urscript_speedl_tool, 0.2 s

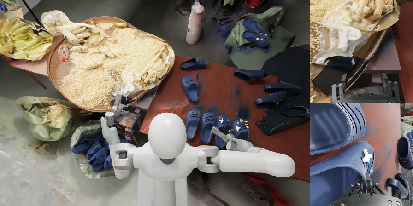R 540 1273 455, 12 61 78, 29 -78 56, 6. L -260 1187 624, 24 58 78, 95 0 -30, 70. Camera 1390, -1 88 47, 100 2 0

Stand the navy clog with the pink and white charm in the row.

speedl(in_tool([-0.011, -0.026, 0.016, 0.03, -0.04, -0.04]), a=5) # right
rq_move(255) # right
speedl(in_tool([0.000, 0.000, 0.000, 0.00, 0.00, 0.00]), a=5) # left
rq_move(0) # left
